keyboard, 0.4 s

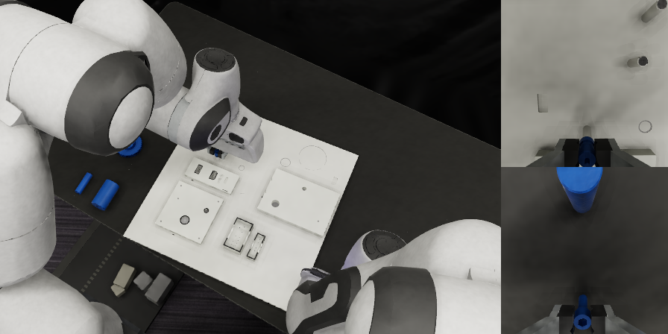R 177 1007 186, -8 98 -17, 91 0 -42, 12. L -73 994 536, -5 99 -10, 91 0 -42, 11. Camera 1035, 0 89 45, 100 0 0

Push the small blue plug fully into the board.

R> x12 L> f6 x11
